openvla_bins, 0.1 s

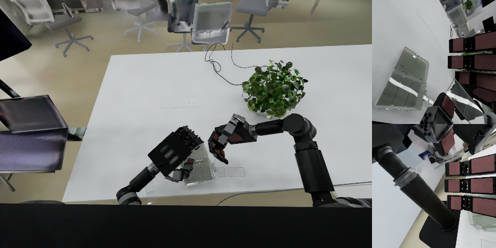R 120 115 738, -99 -3 -12, -10 76 65, 30, tips -23 93 159, -36 120 149, -40 142 127, -37 163 103. L 30 125 761, 94 28 18, -18 88 -45, 34, tips -23 -99 156, -24 -143 158, -38 -150 124, -39 -169 98. Base. Camera 933, -2 -57 -82

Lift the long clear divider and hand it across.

128 128 128 128 128 128 65 128 128 128 128 128 128 128 128 128 128 128 128 129 128 128 129 129 129 69 128 128 128 128 128 128 128 128 128 128 128 128 128 128 128
